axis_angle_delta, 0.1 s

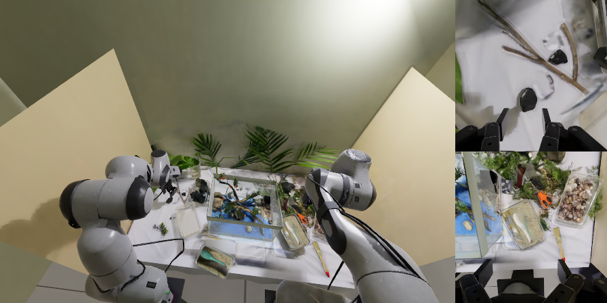R 341 -378 354, 0 -2 -100, -4 -100 2, 88. L 485 383 80, -6 4 -100, -33 -94 -2, 47. Camera -73 -5 1109, 68 4 -73, 10 -99 3

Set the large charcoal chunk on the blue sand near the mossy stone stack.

right position: 0.0 0.4 0.0; rotation: 0.96 -0.18 0.19 0.9; gripper: 8.8
left position: -0.3 0.0 -3.8; rotation: -0.78 0.15 -0.61 0.4; gripper: 4.8
